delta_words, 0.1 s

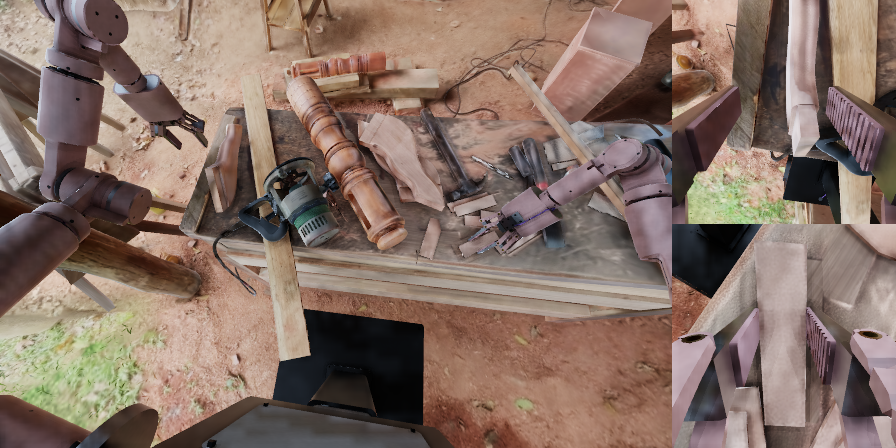R 337 720 236, -45 87 -20, -41 0 91, 31. L -403 537 457, -1 100 7, 100 0 5, 61. Camera 740, -6 92 39, 100 7 0

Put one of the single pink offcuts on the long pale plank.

R left 1 up 7 tipleft 1 close 11 L right 0 tipaway 0 open 1
